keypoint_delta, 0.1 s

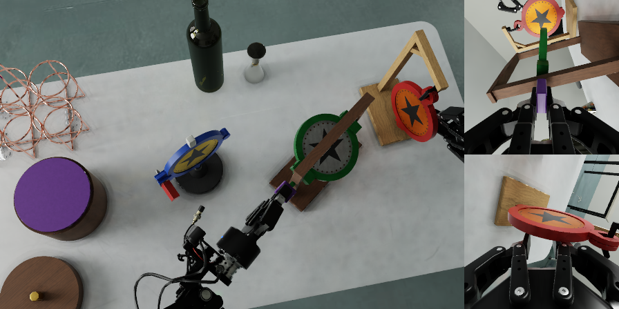R 420 882 345, -36 64 68, -43 -76 49, 35. L 101 880 194, 64 -2 77, -20 96 19, 13. Camera 1011, 0 96 30, 100 0 0

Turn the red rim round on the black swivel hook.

R498499493502503497498496502 L500500499505491495495516505
